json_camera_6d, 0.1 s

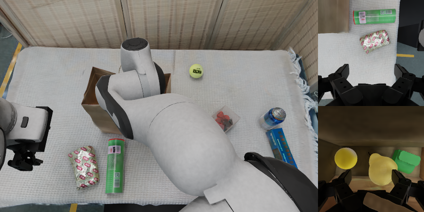R -73 19 841, -3 56 83, -100 -8 2, 75. L -311 102 577, -1 39 92, -1 92 -39, 85. Camera 906, 1 -39 -92
{"right": {"position": [-0.073, 0.019, 0.841], "rotation": [-0.077, 0.825, -0.560, -0.997, -0.080, 0.019], "gripper": 0.075}, "left": {"position": [-0.311, 0.102, 0.577], "rotation": [1.000, 0.015, 0.002, -0.013, 0.921, -0.389], "gripper": 0.085}}

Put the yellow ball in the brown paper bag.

{"right": {"position": [-0.072, 0.021, 0.839], "rotation": [-0.076, 0.819, -0.568, -0.997, -0.078, 0.020], "gripper": 0.075}, "left": {"position": [-0.311, 0.102, 0.577], "rotation": [1.000, 0.016, 0.002, -0.013, 0.921, -0.389], "gripper": 0.085}}
